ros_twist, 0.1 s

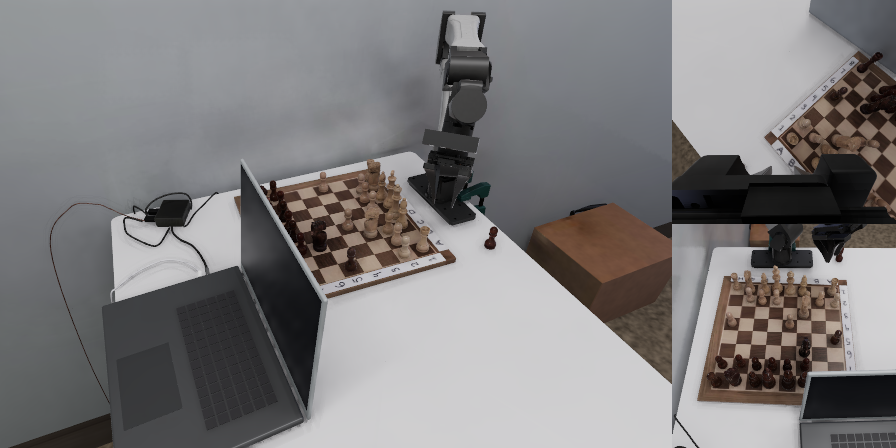R 95 132 114, 36 36 -86, 71 -70 0, 33. Camera 584 732 644, -31 -72 -62, -92 39 0

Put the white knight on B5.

twist: {linear: {x: 0.193, y: -0.122, z: 0.001}, angular: {x: -0.03, y: -0.04, z: -1.29}}
gripper: {position: 0.033}
